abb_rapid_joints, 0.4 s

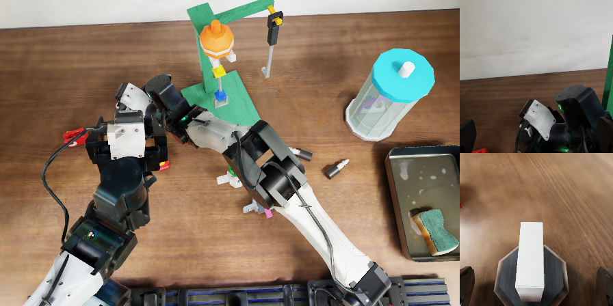R joints 42 156 114 9 -22 -15, 462 258 15, 33 81 -49, 93 -36 3, 88. L joints -31 48 29 5 -38 2, 309 183 273, 97 13 -19, 10 -98 -16, 87. Camera -1 5 890, 36 0 -93, -4 -100 -1
T_ROB_R: MoveAbsJ [42.1,155.6,114.2,8.8,-22.1,-14.6], vmax, fine, tool0;
T_ROB_R: g_MoveTo 88.0;
T_ROB_L: MoveAbsJ [-30.8,47.8,29.4,5.4,-37.5,1.7], vmax, fine, tool0;
T_ROB_L: g_MoveTo 87.0;

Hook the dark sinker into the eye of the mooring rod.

T_ROB_R: MoveAbsJ [42.2,155.5,114.4,8.3,-22.0,-13.4], vmax, fine, tool0;
T_ROB_R: g_MoveTo 47.6;
T_ROB_L: g_MoveTo 87.7;
